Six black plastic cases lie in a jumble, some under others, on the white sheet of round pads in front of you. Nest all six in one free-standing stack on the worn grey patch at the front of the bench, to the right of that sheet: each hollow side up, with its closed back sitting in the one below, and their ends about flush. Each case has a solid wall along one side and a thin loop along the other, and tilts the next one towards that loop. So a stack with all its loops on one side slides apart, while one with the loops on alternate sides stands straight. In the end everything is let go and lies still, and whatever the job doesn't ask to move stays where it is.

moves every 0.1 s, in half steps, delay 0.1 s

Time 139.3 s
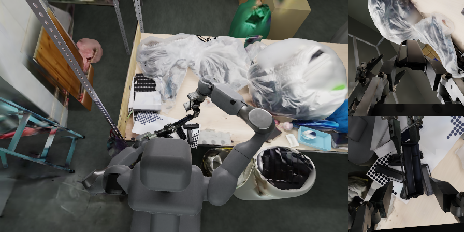C562 R533783397477596486449500586060e603685338 L523794391586501552457558569041e394787288

L502502497582502548490
Re491482498 L501504498544502528490
Re491482498 L501502498508502506490
hold
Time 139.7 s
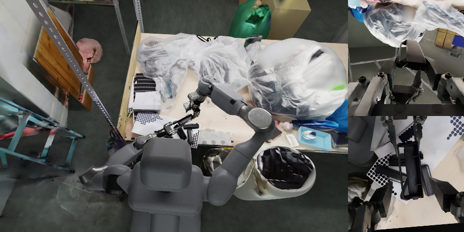C562 R533783397477596486449500586060e603684338 L523794391586501551449512585041e390784293

hold
hold
hold
hold
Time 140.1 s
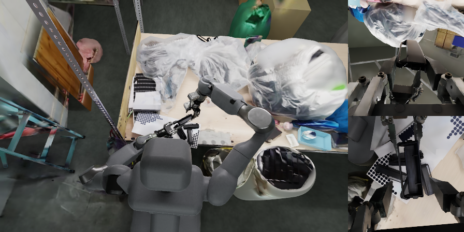C562 R534783397477596486449500586060e602683337 L523794391586501551449512585041e390784293

hold
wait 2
R494518498
R491534496499502502500
R492540491
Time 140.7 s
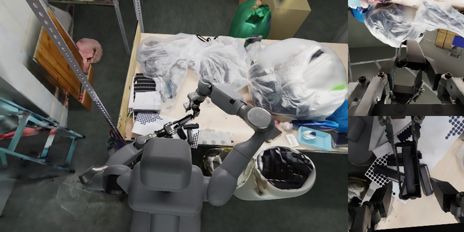C562 R533784398476596487449499586060e602684338 L523794391586501551449512585040e390784293

R494536491
R496522492
R498518493
R496518495
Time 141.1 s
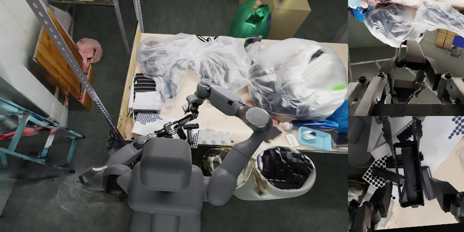C562 R531790397476596486450499586060e602686339 L523794391586501551449512585040e390784293

R498520493
R498520493
R498520493
R496518492e492498504
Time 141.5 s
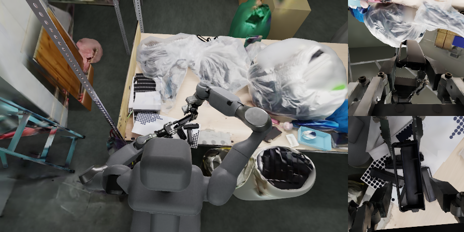C562 R531792397476596487450499586060e601687340 L523794391586501551449512585040e390784293

R498514493e493496502
R501506496500498500493
R500502497499498502493
R500502497500500500486
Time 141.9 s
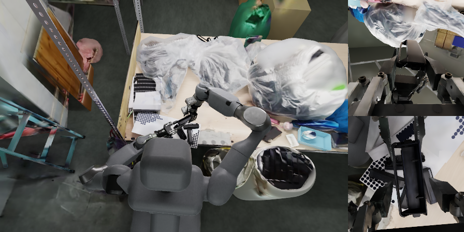C562 R530794396476596486449500586057e600687341 L523794391586501551449512585040e390784293

R501502498500500500486
R502502497498500499486
R501500498500500500486
R500500500500500500486
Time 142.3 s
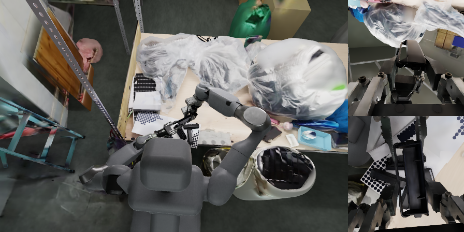C562 R530795395476596486449500586042e600687341 L523794391586501551449512585040e390784293

R500500500500500500493
R500500500500500500493
R500500500500500500493
hold
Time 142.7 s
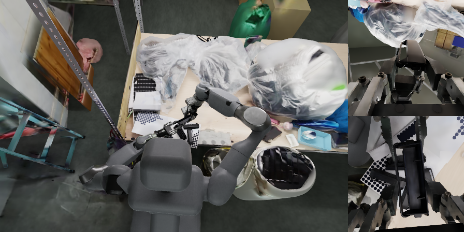C562 R530795395476596486449500586042e600687341 L523794391586501551449512585040e390784293

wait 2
L500500500500500500523
L500500500500500500523
L500500500500500500518
L500500500500500500506
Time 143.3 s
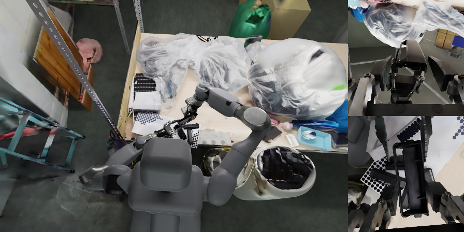C562 R530795395476596486449500586042e601687341 L523794391586501551449512585059e390784293

hold
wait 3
R520502513500502500490 L473500485500492500500
R542502524500504500490 L447498471500484500500
R539502521 L459498472500488500500
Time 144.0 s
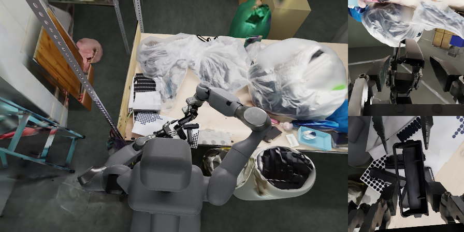C562 R532795397475596486450500586042e601687340 L519794389584501554446512583062e388782290

R545514503500508500490 L459494472501490498500
R556526489501512498490 L444494471501488498500
R567534483501514498490 L435500464500488500500
R559534474500514500490 L434496471500488500500
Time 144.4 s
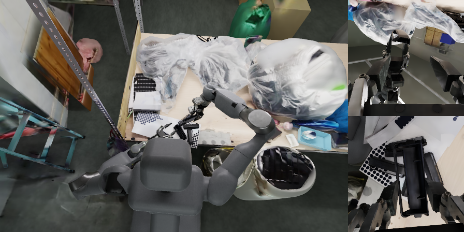C562 R543798398475596489456499590042e607689336 L509794383579501561439512578062e380775281

R557536467500514500490 L432498477500488500500
R556538464501512498490e552526456 L430496481500486500500
R533522475500508500490e534520471 L458498489500492500500
R526522475499508502490 L460498498500492500500
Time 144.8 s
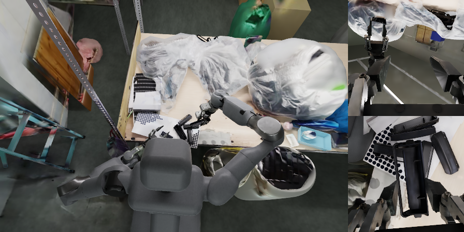C562 R554805393475597492464498593042e616692329 L496794379573501568433512573062e373764274

R540530472502510501490 L439496505501488498500
R556538464500514500490 L426502505500488500500
R533524475500508500490 L456502502502492501500
R533522479500508500490 L457502508500492503500
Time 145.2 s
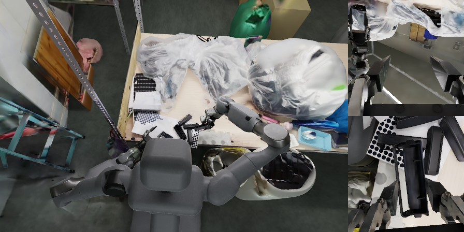C562 R562811388474596495471498596042e622695322 L485794379569500573428512568062e369757272

R545528476501510498490 L442502514500488500500
R561538468501514498490e538532448 L430500521502486501500e490472483
R534522478500508500490e525526466 L459504512500492500500e500490480
R531520481499508502490 L466502509500492500500
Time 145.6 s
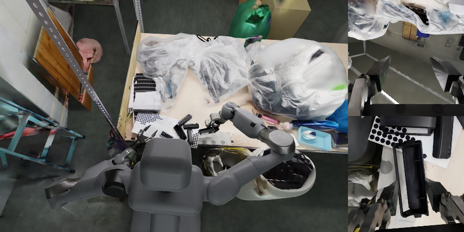C562 R571817384475597498478497597042e627699315 L474794382563500577423512563062e367752270

R541522485502510501490 L462500512500488500500
R549528481502512501490 L459502512500488500500
R537524480500508500490 L468500509500492500500e507502473
R526518485500506500490 L481502506e511512468
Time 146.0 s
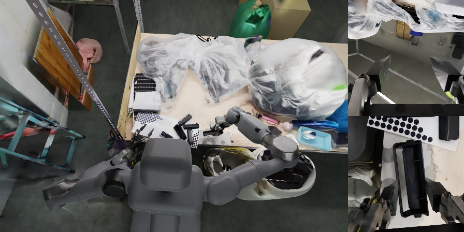C562 R580821381475597501485495599042e631702309 L468794383558499581419512558062e366750268

R521516488 L490500503
R520514490499504502490 L496500502
R519510491
R516508495 Le514516478
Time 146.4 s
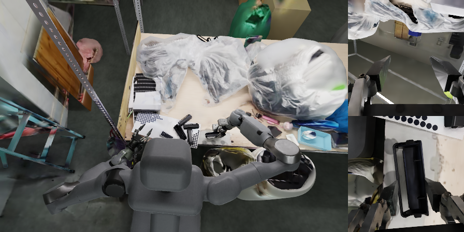C562 R584824379474597501488495599042e632704306 L466794384557500582418512557062e367751264

R514508495500502500490 Le516520472
R514508495500504500490e507514488 L496500502
R515508493e508514486
R511506496
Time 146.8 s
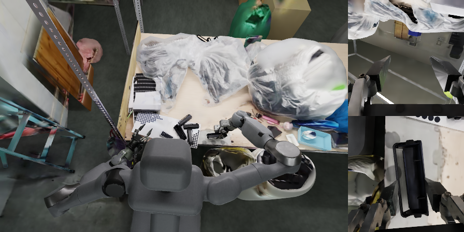C562 R587825378474597502490496599042e633705304 L466794384557500582418512556062e369753262

R504502498 Le513514480
Le511514481
hold
hold
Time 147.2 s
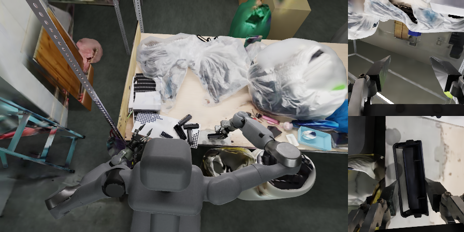C562 R588826378474597502490496599042e634706303 L466794384557500582418512556062e370754260

hold
R499510502
R499520502497500500490
R500524500
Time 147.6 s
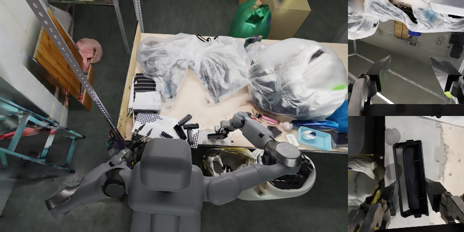C562 R588827378474597502490496599042e634706303 L466794384557500582418512556062e370755260

R500520500
R501516498
R498516499
R498516499
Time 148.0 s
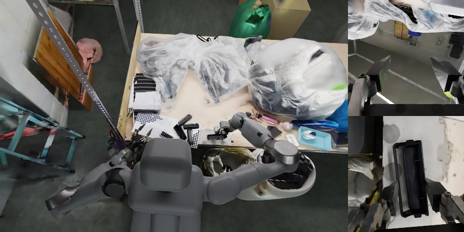C562 R588830378474597501490496599042e633707306 L466794384557500582418512556062e370755260

R500516497
R501510498497502500514
R501506498497502500514
R501502498500500500511
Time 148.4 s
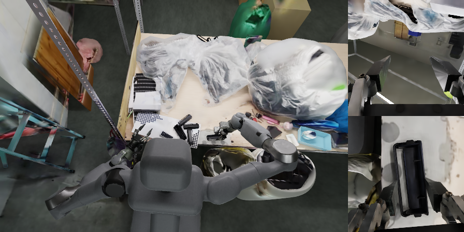C562 R588833378474597501491497600047e632708307 L466794384557500582418512556062e370755260

hold
hold
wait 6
R502484501
R504466501
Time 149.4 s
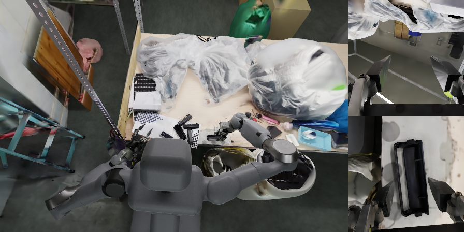C562 R588832378474597500491497600054e632707307 L466794384557500582418512556062e370755260

R500456503504486498493
R496454502508472499493
R479460502510466500486
R470468500510464500486
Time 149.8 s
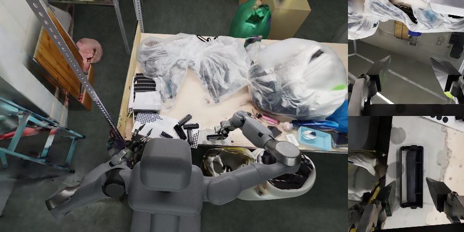C562 R587825377475597500477494597048e633705304 L466794384557500582418512556062e370755260

R460476498510462500488
R457480501512462501493e500506503
R453484500512460501500e499508504
R454490496510462500500
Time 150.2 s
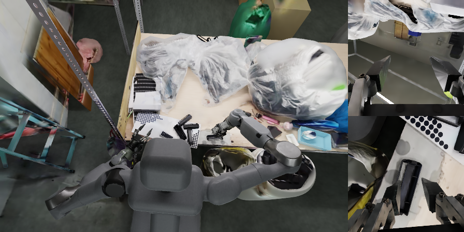C562 R580820377475597501451487586035e633704304 L466794384557500582418512556062e370755260

R454492496510462500500
R454492496510462500500
R454492496510462500500
R452492497510460500500
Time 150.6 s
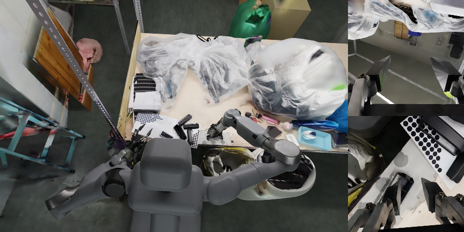C562 R572819377475597501430481568034e632704306 L466794384557500582418512556062e370755260

R452494497510462500500
R452494497510462500500e494510518
R454496496510460500500e494514518
R451498496510462500500
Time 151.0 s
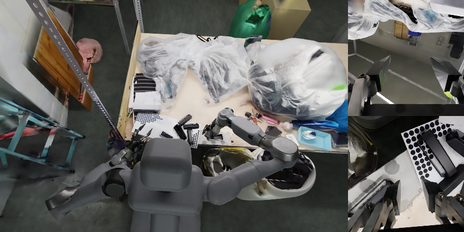C562 R563818376475597501413478544034e631704310 L466794384557500582418512556062e370755260

R452498494510462500500
R452498494510462500500
R471500496504478501500
R474500495503480500500
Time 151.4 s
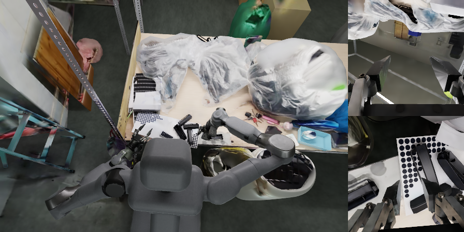C562 R554817376475597501405476519034e629705314 L466794384557500582418512556062e370755260

R474500498506476499500
R468500499507476500500
R481500499503488500500
R485500497502490501500
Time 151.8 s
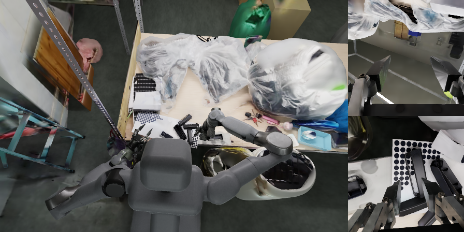C562 R550817375476597501403476504034e627705317 L466794384557500582418512556062e370755260

R486500499503488500500
R481500499503486500500
R481500499504486501500
R483500500504486501500e489484514
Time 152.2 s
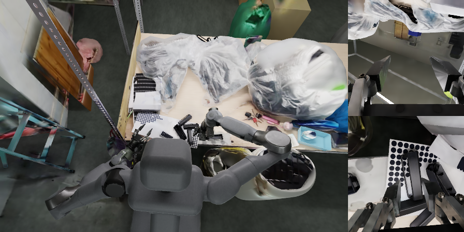C562 R547817375476597501403476495034e626704319 L466794384557500582418512556062e370755260

R485500497503488500500e487478515
R494500498501494498500
hold
hold
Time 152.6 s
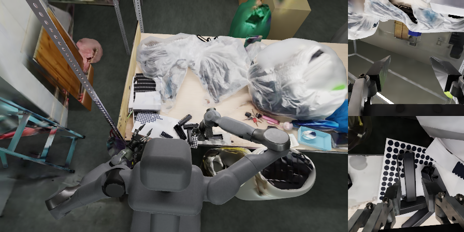C562 R544817375475597501404476488034e624702321 L466794384557500582418512556062e370755260

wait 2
R492524504499502502500
R488544506499504502500
R493538502
R494532498497502500500
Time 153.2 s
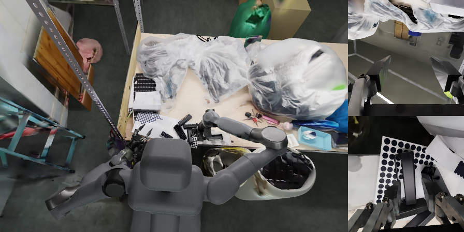C562 R543822375475597501404475489034e623704323 L466794384557500582418512556062e370755260

R493532502
R494532501499504502500e486498519
R497526500e485492517
R503514502
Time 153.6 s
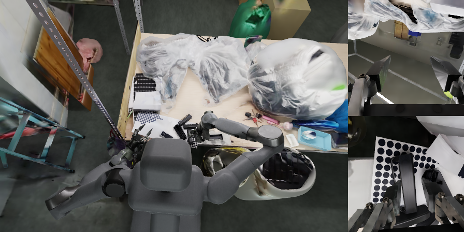C562 R541828375473596501404473491034e621705326 L466794384557500582418512556062e370755260

R502510504
R499512504
R499518502
R497518500e485496517
